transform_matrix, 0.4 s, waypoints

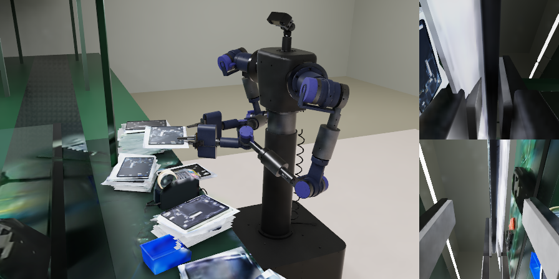R 393 -99 291, 98 18 0, 0 0 -100, 46. L 461 -24 285, 86 -50 -1, 1 0 100, 8. Camera 936 1677 930, -32 -88 -34, -94 34 0
right matrix: 0.182 -0.005 0.983 0.393 -0.983 -0.002 0.182 -0.099 0.001 -1.000 -0.005 0.291; gripper: 0.046
left matrix: 0.503 0.005 0.864 0.461 0.864 -0.004 -0.503 -0.024 0.001 1.000 -0.007 0.285; gripper: 0.008

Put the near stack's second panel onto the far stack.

right matrix: 0.185 -0.007 0.983 0.396 -0.983 -0.004 0.185 -0.095 0.002 -1.000 -0.008 0.281; gripper: 0.045
left matrix: 0.503 0.005 0.864 0.461 0.864 -0.003 -0.503 -0.024 0.000 1.000 -0.006 0.285; gripper: 0.000
